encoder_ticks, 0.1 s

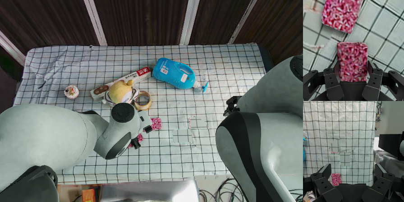R joints 1 -42 1 -154 0 113 44, 332 -239 323, 3 -1 -100, -100 -5 -2, 85. L joints -6 13 -15 -154 15 167 -20, 368 87 29, 0 0 -100, -87 -50 0, 56. Camera 170 0 872, 42 0 -91, 1 -100 0
2057,1575,2059,300,2046,3337,2549,85,1979,2199,1880,293,2220,3943,1823,56

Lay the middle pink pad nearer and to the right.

2057,1575,2059,300,2046,3337,2549,85,1979,2199,1880,293,2220,3944,1823,72
